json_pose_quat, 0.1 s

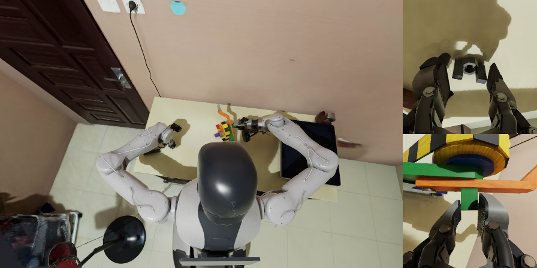R 471 -149 157, 16 87 -47, 62 29 73, 20. L 383 268 28, -2 -2 -100, -58 -82 3, 44. Camera 26 56 1227, 34 1 -94, -1 -100 -1
{"right": {"position": [0.471, -0.149, 0.157], "rotation": [0.106, -0.325, -0.794, -0.502], "gripper": 0.020}, "left": {"position": [0.383, 0.268, 0.028], "rotation": [0.012, 0.953, -0.302, -0.005], "gripper": 0.044}}

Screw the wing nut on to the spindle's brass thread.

{"right": {"position": [0.471, -0.149, 0.156], "gripper": 0.000}, "left": {"position": [0.384, 0.267, 0.059], "rotation": [0.017, 0.954, -0.300, -0.009], "gripper": 0.000}}
